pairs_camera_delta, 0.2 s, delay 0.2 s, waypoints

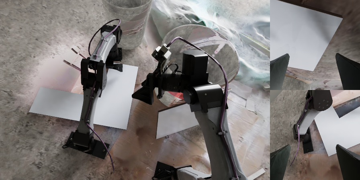R 18 -5 556, -91 -12 40, 40 -48 78, 86. L -91 -155 952, -5 49 87, -8 -87 49, 87. Camera 844, 5 -41 -91

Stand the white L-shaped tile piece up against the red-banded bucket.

R: position x=+0 y=+1 z=+0 rotation rx=+0.3 ry=+0.1 rz=+0.5 grip=+1 | L: position x=-1 y=+11 z=+15 rotation rx=-2.4 ry=+0.3 rz=-0.3 grip=+1
